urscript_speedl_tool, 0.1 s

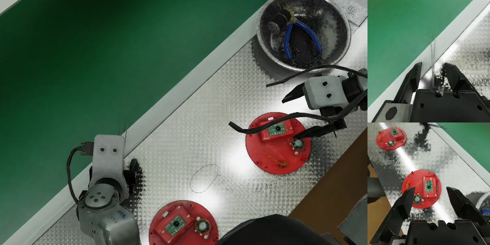R 201 662 234, -70 70 -14, -19 1 98, 65. L -120 714 163, 5 76 64, 100 0 -8, 47. Camera 729, 0 95 32, 100 0 0

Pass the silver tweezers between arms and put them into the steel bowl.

speedl(in_tool([0.000, 0.000, 0.000, 0.00, 0.00, 0.00]), a=5) # right
rq_move(54) # right
speedl(in_tool([-0.026, 0.000, 0.024, 0.00, 0.00, 0.00]), a=5) # left
rq_move(112) # left
